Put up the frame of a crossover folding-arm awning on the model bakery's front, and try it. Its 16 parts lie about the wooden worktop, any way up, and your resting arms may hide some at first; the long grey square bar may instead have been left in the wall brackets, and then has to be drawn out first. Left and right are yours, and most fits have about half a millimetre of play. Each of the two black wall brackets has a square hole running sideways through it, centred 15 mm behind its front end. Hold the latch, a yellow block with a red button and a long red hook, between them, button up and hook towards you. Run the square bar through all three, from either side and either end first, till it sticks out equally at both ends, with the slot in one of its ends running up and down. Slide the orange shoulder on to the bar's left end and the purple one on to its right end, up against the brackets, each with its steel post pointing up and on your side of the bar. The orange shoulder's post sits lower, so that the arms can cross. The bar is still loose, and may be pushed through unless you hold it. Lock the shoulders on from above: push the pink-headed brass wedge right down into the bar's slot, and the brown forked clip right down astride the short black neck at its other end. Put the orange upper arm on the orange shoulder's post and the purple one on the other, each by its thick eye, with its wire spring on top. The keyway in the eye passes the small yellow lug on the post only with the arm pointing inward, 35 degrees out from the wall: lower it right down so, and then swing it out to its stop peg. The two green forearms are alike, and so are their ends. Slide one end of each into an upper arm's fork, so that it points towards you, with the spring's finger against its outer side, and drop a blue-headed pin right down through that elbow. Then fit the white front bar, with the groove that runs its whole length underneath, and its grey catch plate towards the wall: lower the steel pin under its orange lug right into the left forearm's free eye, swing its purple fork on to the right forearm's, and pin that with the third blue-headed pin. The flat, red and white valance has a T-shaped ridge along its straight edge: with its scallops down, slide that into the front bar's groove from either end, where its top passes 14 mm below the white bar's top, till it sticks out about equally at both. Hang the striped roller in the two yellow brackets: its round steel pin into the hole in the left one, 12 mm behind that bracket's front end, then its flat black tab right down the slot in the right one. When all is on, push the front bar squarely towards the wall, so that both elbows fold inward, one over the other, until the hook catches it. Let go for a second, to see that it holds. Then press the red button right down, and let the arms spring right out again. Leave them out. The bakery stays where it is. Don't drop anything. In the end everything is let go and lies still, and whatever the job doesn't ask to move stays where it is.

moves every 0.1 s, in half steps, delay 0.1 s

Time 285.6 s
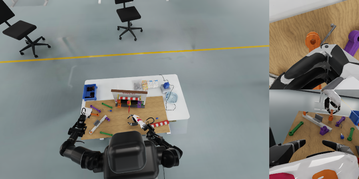C561 R484791324404529495492488599033e578761255 L384811347498600501523500597014e385731260

hold
R494484503504500502500 L514490497499500494490
R488468505507498507500 L531482493497502488490
R471458510517496516500 L555476487498504478490
R460454517524494524500 L570476482497502468490
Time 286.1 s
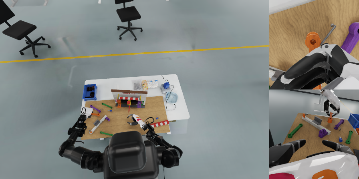C561 R483787325403526496491484598033e577762256 L389809346505600500523499597014e384730259

R456462516522494522500 L586474477497502462490
R457468514520496520500 L595470474500502458490
R459480510515498515500 L601470471502500456490
R461490505507498509500e475502528 L599470472504498456490
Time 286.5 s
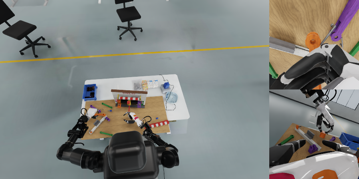C561 R474780328401511495492467594033e571764259 L407803343535594499523492597014e383730254

R476494500e494496526 L603470473506498454490
R492496499 L607470471508496455490
L607470469510494455490
L607470469512492453490
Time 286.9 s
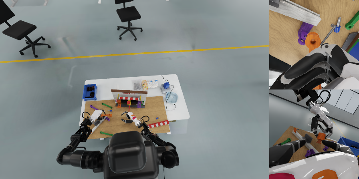C561 R470779328401509495492465593033e568764263 L428796338563578506515480597014e384734248

L601472471514492457490
Re509492517 L597472472514492459490
Re508492519 L584474477513494465490
L572478480511494471490
